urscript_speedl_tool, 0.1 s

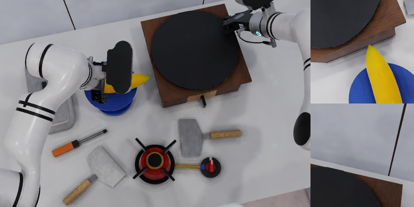R 193 897 548, -35 77 54, 84 1 54, 0. L -124 868 353, 11 95 28, -3 29 -96, 58. Camera 1024, 0 94 33, 100 0 0

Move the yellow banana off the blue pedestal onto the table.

speedl(in_tool([-0.007, -0.002, 0.008, 0.00, 0.00, 0.00]), a=5) # right
rq_move(255) # right
speedl(in_tool([0.009, -0.002, 0.038, 0.00, 0.00, 0.00]), a=5) # left
rq_move(18) # left
